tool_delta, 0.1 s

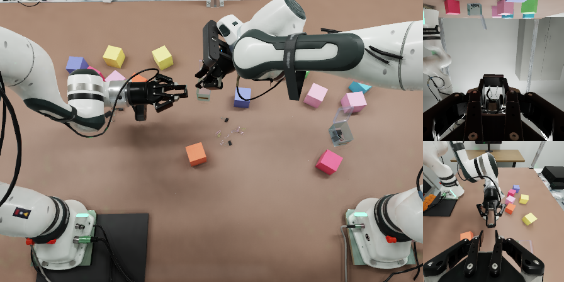R -45 755 482, -63 77 -3, -4 0 100, 33. L -105 818 481, 100 1 5, -5 0 100, 29. Camera 1036, -1 94 35, 100 1 0

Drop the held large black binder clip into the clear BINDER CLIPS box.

R503500502501502499499 L502498499500500500471
